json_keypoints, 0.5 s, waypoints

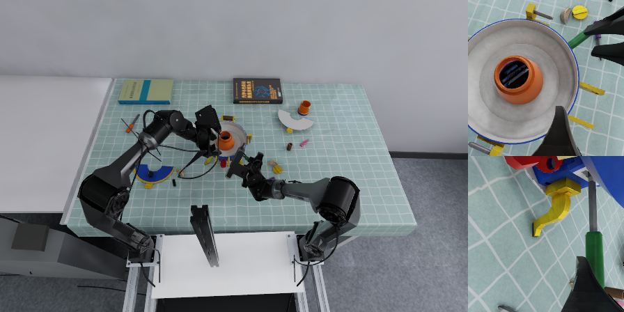R 291 -87 121, 78 3 -63, 58 -42 70, 34. L 297 43 240, 17 -53 -83, -96 -27 -2, 58. Camera -194 -8 968, 52 -2 -85, -1 -100 2
{"right": {"points": [197.7, -90.6, 196.1, 275.4, -75.8, 101.8, 306.9, -98.6, 139.8]}, "left": {"points": [277.0, 106.5, 339.6, 259.6, 32.2, 239.1, 334.6, 53.3, 240.7]}}

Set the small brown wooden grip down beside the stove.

{"right": {"points": [159.4, -172.8, 209.0, 208.9, -145.6, 99.4, 248.3, -177.6, 123.7]}, "left": {"points": [277.1, 106.6, 339.5, 259.7, 32.2, 239.1, 334.8, 53.3, 240.7]}}
